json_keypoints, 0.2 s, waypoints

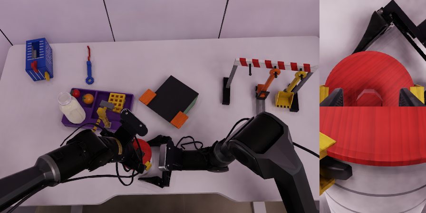R 215 73 26, 8 93 -36, 100 -9 0, 99. L 220 94 131, 28 -29 -92, -71 -71 0, 42. Camera -6 7 850, 44 2 -90, -1 -100 -3
{"right": {"points": [204.8, -38.5, 69.1, 155.6, 78.4, 26.1, 273.9, 67.9, 26.4]}, "left": {"points": [186.1, 127.8, 241.1, 198.2, 71.6, 131.2, 242.3, 115.5, 131.2]}}

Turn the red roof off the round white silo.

{"right": {"points": [206.9, -27.7, 66.7, 159.6, 89.7, 22.7, 278.2, 76.5, 21.8]}, "left": {"points": [186.3, 129.6, 231.2, 198.1, 73.3, 121.3, 242.4, 117.8, 121.2]}}
